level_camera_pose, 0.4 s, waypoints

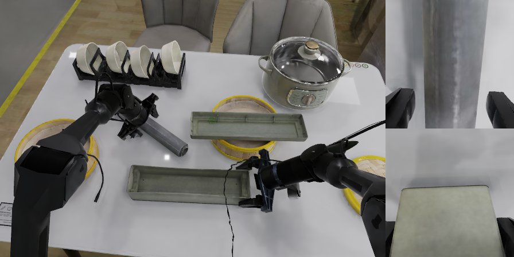R 133 692 313, -62 77 10, -8 7 -99, 80. L -146 701 528, 18 93 31, 61 -35 71, 60. Camera 734, 0 81 59, 100 0 0
R533673328438577510492507401080 L463675382518593531561465571060

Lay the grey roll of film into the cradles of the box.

R533674326437577508495506400039 L464677383518593531561465571060
